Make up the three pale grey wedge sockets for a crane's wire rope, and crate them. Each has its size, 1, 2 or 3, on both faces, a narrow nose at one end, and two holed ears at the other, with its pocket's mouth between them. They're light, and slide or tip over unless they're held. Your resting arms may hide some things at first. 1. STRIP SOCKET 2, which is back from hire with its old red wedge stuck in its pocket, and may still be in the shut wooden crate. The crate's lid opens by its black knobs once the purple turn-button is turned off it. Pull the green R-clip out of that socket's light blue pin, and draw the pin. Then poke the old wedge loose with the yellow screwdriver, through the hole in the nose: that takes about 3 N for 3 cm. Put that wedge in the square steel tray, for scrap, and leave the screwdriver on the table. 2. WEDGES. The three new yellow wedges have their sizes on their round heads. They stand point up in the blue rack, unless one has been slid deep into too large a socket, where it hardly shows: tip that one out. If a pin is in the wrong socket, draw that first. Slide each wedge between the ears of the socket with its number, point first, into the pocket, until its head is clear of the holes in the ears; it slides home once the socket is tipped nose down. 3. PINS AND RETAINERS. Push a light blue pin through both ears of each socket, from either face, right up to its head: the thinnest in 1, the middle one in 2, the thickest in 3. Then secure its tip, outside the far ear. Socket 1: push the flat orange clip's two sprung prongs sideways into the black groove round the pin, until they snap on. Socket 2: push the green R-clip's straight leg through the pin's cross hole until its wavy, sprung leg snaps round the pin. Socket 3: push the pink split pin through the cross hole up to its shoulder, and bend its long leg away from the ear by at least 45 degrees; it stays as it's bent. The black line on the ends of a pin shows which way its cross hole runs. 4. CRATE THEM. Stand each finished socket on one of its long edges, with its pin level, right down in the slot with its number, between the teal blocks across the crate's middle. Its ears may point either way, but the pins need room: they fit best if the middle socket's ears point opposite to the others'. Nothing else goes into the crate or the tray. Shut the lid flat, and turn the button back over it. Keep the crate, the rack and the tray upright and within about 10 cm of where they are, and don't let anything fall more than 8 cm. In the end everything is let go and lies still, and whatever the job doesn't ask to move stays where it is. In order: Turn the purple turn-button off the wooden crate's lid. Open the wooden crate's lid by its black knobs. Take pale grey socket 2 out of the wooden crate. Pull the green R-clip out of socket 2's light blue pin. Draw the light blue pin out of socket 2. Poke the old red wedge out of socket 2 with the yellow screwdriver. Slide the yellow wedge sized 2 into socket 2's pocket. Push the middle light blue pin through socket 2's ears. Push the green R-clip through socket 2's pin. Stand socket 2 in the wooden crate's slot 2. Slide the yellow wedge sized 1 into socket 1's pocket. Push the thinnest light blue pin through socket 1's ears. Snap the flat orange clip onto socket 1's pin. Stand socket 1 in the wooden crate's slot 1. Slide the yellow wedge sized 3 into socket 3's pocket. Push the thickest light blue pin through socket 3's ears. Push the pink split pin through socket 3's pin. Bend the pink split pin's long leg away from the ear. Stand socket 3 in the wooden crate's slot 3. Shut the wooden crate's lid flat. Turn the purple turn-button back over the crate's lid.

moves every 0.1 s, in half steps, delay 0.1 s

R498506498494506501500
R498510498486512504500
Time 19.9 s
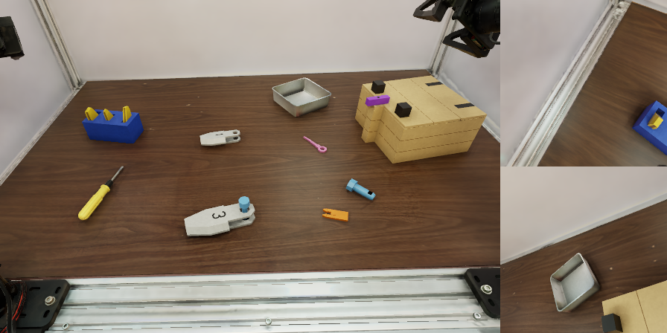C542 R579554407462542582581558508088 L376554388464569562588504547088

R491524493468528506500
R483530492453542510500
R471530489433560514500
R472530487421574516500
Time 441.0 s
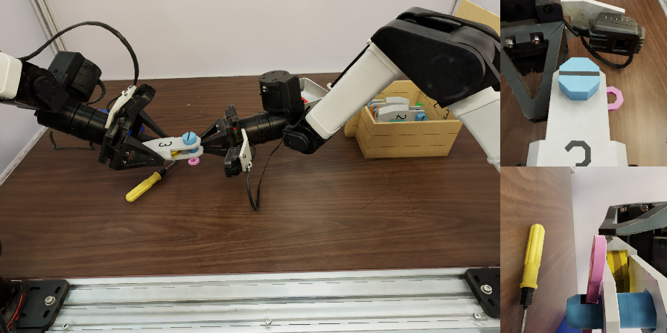C542 R464595373403511478487401508003 L456590366586551500500499400055

R504506498420510486498
R503506496418510486498
R505506495416510486498
R505506491416512486498
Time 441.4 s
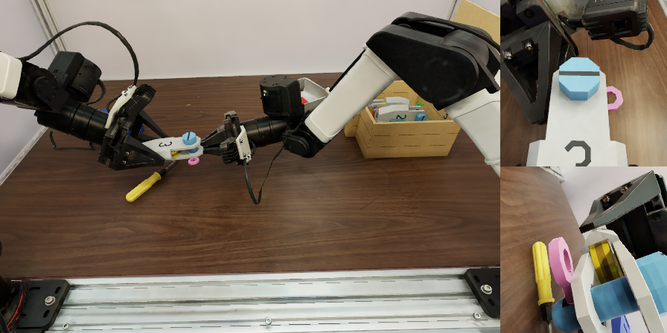C542 R464596372403510477481412544003 L456590366586551500500499400055

R505506487413512484498
R504506485415512484498
R505506487415512484498
R503506490432512488498
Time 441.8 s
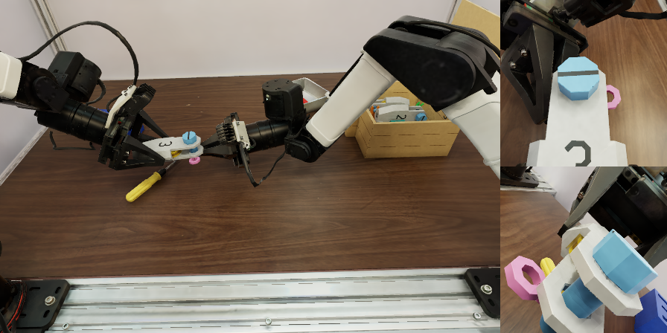C542 R465597371403509477477438575003 L456590366586550500500499400055

R503504492449510492498
R501502494469508496498
R502502496482506498498
R502500496492506499498
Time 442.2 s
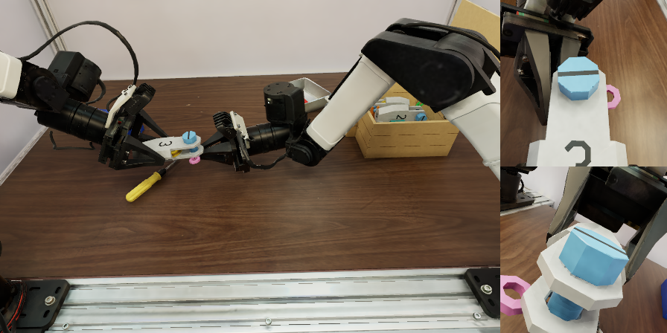C542 R465598370403508478477459588003 L456590366587550500500499400055

R502502496496506498498
R502502496
hold
hold
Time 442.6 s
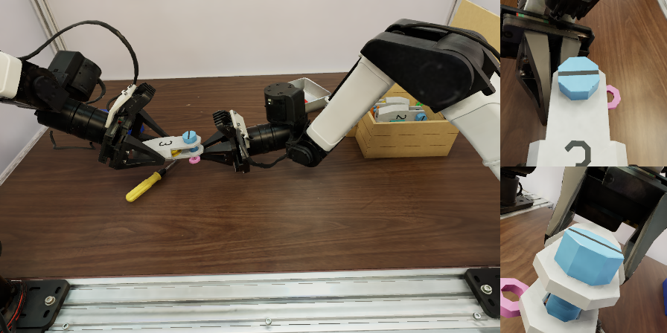C542 R465598370403507479478461589003 L456590366587550500500499400055

hold
hold
R502500500500500498514
R502500500500500498510
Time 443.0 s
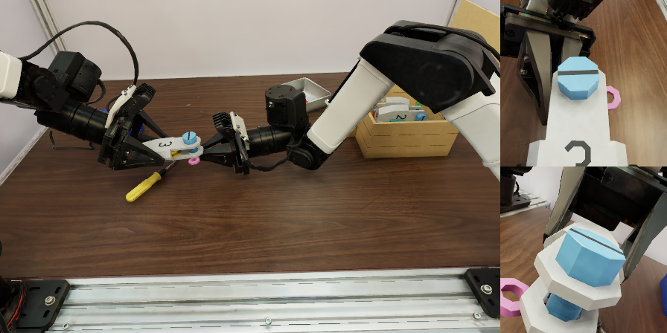C542 R465598370402507480479461590003 L456590366586550499500498400055

R502500500500500498507
R500490500
R498484500
R498482500504498503500
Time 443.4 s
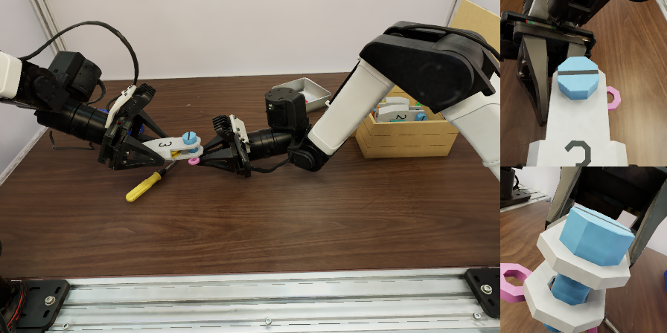C542 R465600370402509481479463591012 L456590366586550499500498400055

R498482500505498505500
R502484504505498505500
R507486509505500505500
R526488513505500505512
R542492515504498503512
R558490517504498503508
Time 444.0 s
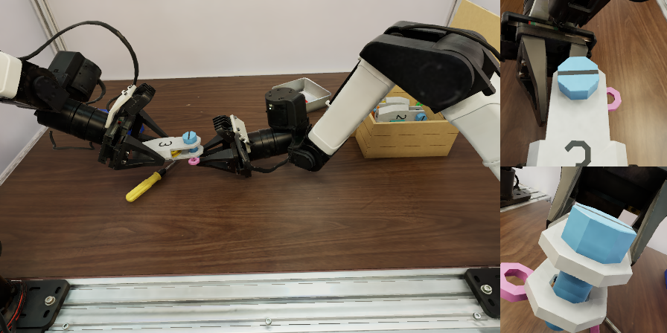C542 R466601370402510481479464591019 L456590366586550500500499400055

R565486518505498505500
R545482509507496507500
R524482499507494507500
R507484493507494507500
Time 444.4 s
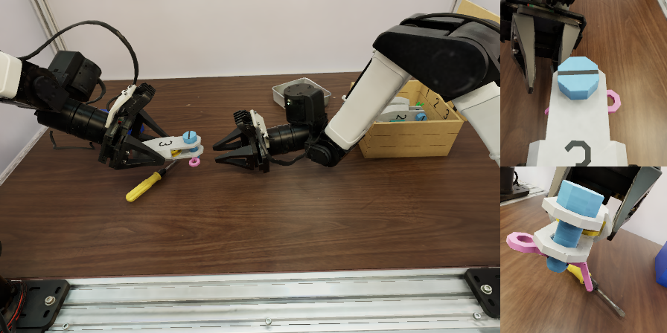C542 R475601374402510483481465592023 L456590366587550500500499400055

R503488492507494507500
R503490492507496505500
R503492492507496505500
R503494494504496503500
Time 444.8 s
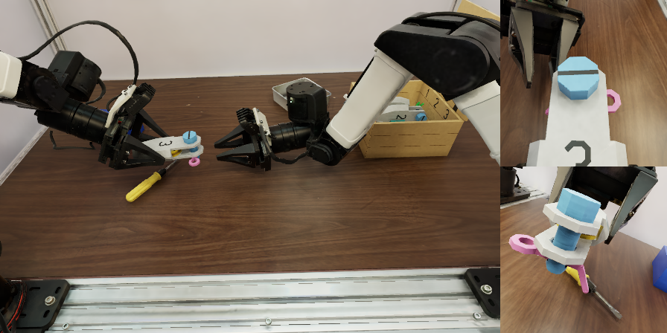C542 R476600374402509482480464591023 L456590366587550500500499400055

R502494496
R500496498
hold
hold
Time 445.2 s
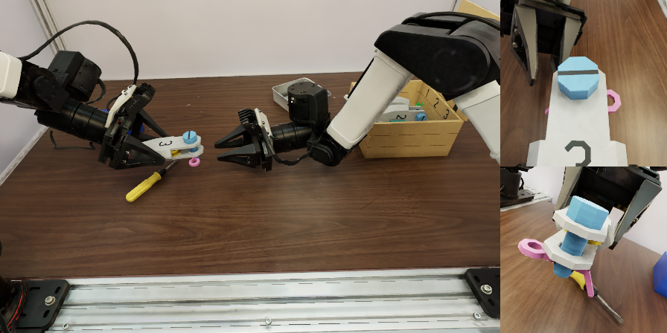C542 R476599373402508481479462590023 L456590366587550500500499400055

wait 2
R506498501502504498500 L504500503496498500490
R512496501503508494500 L513502508494496501490
R536494502508522481520 L531504522486490500490
R555496503514534468520 L549508536480484498490
R577496503520544451513 L573514552469478498490
